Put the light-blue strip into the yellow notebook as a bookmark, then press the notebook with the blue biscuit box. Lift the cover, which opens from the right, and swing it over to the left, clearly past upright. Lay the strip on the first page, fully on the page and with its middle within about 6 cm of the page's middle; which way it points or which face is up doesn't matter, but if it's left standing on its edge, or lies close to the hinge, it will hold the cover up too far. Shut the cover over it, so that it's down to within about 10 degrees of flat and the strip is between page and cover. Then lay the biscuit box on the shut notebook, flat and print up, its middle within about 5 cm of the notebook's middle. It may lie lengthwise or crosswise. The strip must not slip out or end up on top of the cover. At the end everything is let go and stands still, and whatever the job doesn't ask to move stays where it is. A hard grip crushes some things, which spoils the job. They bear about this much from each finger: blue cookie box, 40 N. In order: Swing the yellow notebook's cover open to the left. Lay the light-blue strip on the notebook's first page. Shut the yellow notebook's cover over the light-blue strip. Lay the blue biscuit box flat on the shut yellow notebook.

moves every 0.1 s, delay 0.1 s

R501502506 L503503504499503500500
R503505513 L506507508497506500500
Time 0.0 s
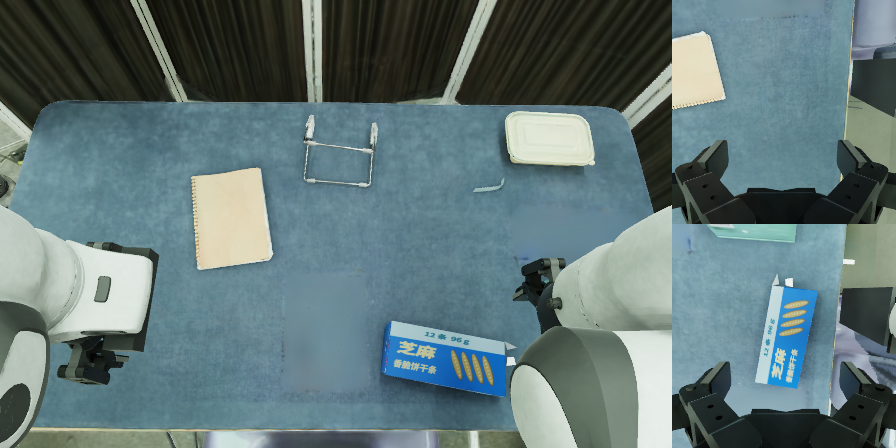C569 R564641265500600497503497400085e566554151 L439636268498600502499502400085e441555149

R506511529500499500500 L513515518494513501500
R509517544 L520523528491520501500
R514524561499498500500 L528533541486528503491
R518530574498497500500 L533540551483533504491
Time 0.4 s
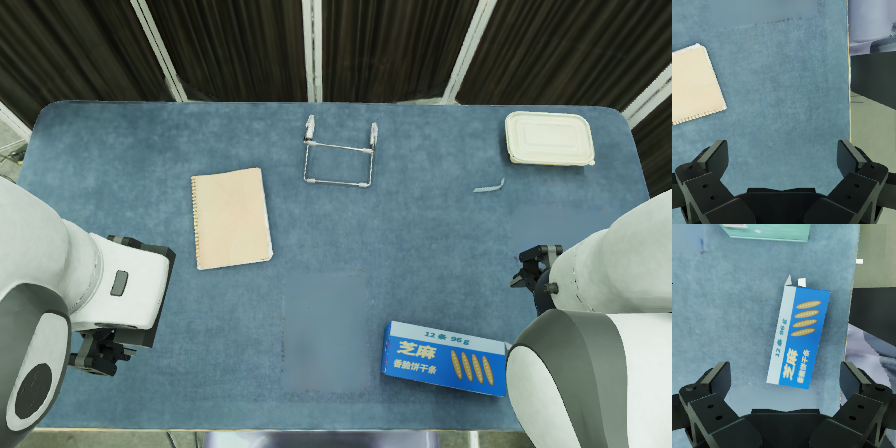C569 R565642272500600500503500400085e566552157 L443639271498600499486499401083e440552155

R522535583498496500486 L535546558481537507473
R523537587497496499486 L536550563481538509479
R523540588497496499476 L535554563481539510464
R522541588498495499484 L534555562482539511474
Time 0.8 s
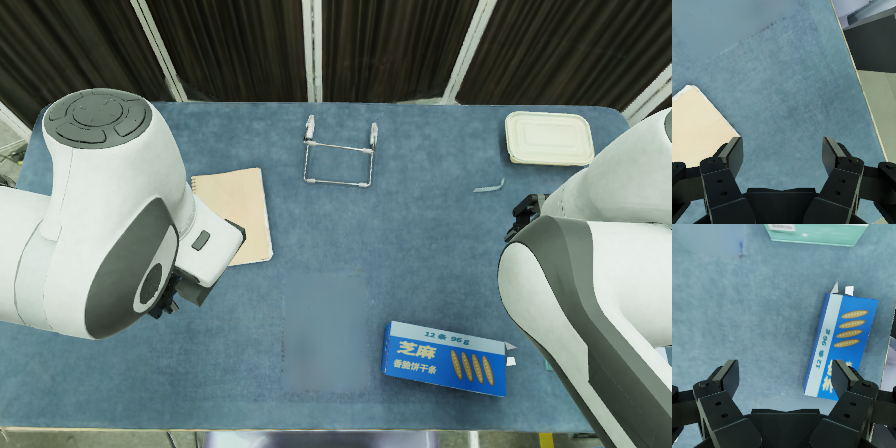C569 R569650293499600501505501400072e566547180 L453650285488598486453482414057e441547182

R521543587498495499480 L532557559483539513481
R521545585499495499487 L531557557484539514491
R520547584499496499500 L530557554485538515500
R519548584499496500500 L529556553486538516500
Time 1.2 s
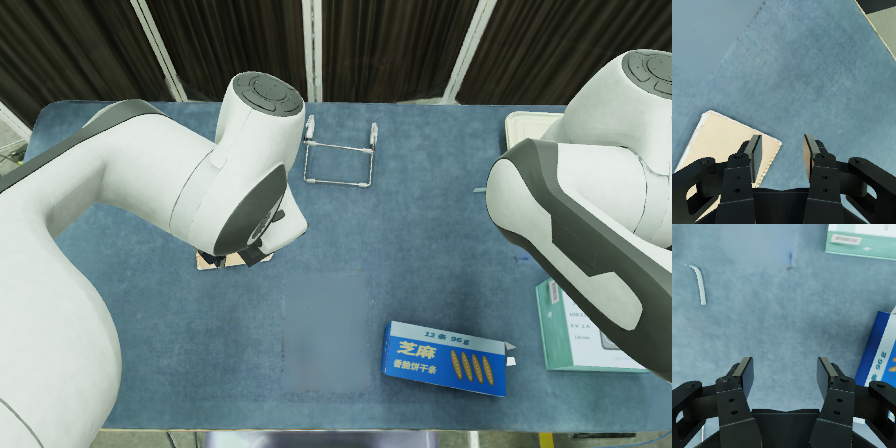C569 R574661316500600500508501400051e567550207 L463666300469593482427464442034e448551211

R518550583499496500500 L526557548488534516500
R517551583500496501500 L523558543490530515500
R515554577500496501500 L516554534492522512500
R513556570500497502500 L511549526494516509500
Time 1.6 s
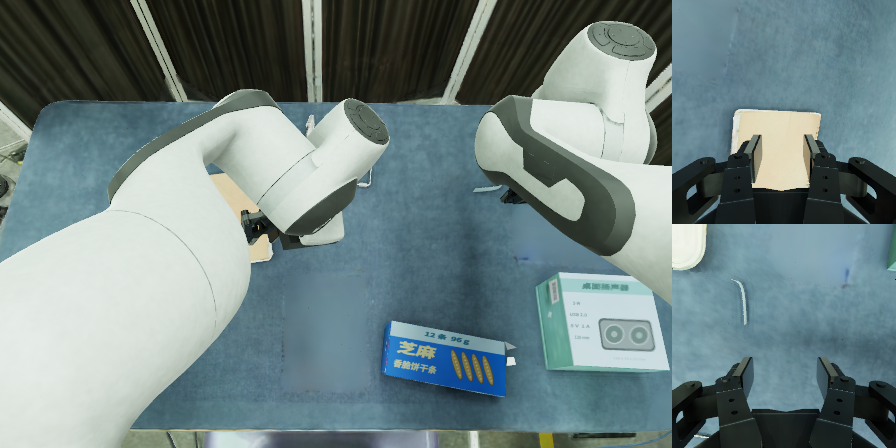C569 R579673337501600500511500401051e568560229 L472682312451586488418449473034e456562230

R509555555500497502500 L504537518495510506500
R506553543 L500527513497505504500
R503543528 L499516510498503503500
R501533519 L498508508499502502500
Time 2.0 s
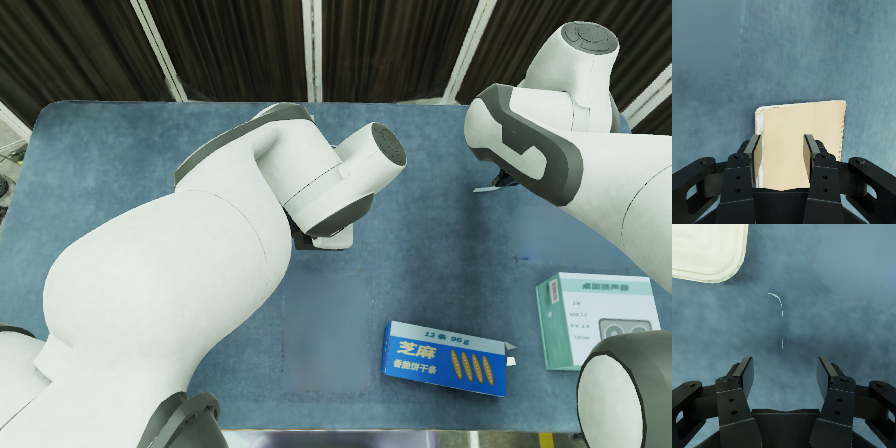C569 R582688351501600500512500401051e569572244 L474694316445583489419444483034e461570239

R500520512 L498504507
R499510509 L498503506
R499504507 L498503505
R499503506 L498503504
